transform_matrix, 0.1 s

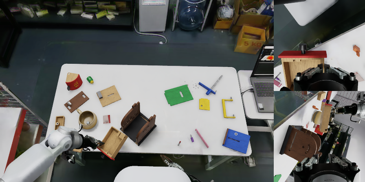R 281 -110 215, 72 67 -17, -18 41 89, 28. L 365 201 109, 20 -50 -84, 56 76 -32, 4. Camera 48 -13 1338, 46 3 -89, 3 -100 -2
right matrix: -0.671 -0.178 0.719 0.281 0.614 0.410 0.674 -0.110 -0.415 0.895 -0.166 0.215; gripper: 0.028
left matrix: -0.805 0.560 0.198 0.365 0.410 0.765 -0.497 0.201 -0.429 -0.319 -0.845 0.109; gripper: 0.004

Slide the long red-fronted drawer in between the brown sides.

right matrix: -0.649 -0.163 0.743 0.297 0.623 0.446 0.643 -0.103 -0.436 0.880 -0.188 0.184; gripper: 0.029
left matrix: -0.787 0.583 0.201 0.368 0.472 0.779 -0.414 0.196 -0.398 -0.231 -0.888 0.089; gripper: 0.000
